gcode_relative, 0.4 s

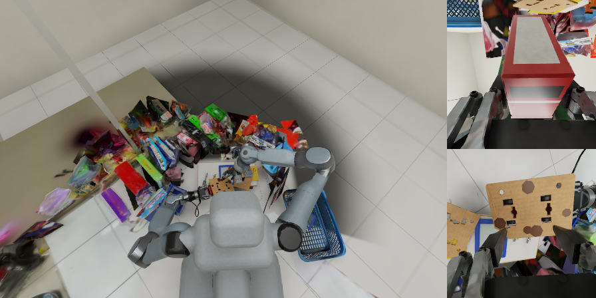R 378 4 360, -12 41 -90, -21 88 43, 66. L 348 74 272, 27 -96 -9, 96 27 0, 50. Camera -85 35 1647, 47 -1 -88, -3 -100 -1

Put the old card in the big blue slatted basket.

T1 G91 G1 X-11.2 Y3.7 Z-2.4 A1.2 B-0.1 C1.4 S67.0
T2 G91 G1 X0.0 Y0.0 Z0.0 A0.0 B0.0 C0.0 S8.8
